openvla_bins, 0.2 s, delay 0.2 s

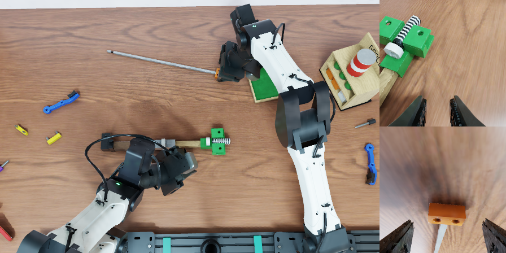R 97 -172 986, -38 22 90, -12 95 -29, 58. L 1 110 849, 78 -8 63, 36 87 -34, 18. Camera 905, -4 -33 -94

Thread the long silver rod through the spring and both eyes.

128 129 130 128 128 128 160 128 128 128 128 128 128 48
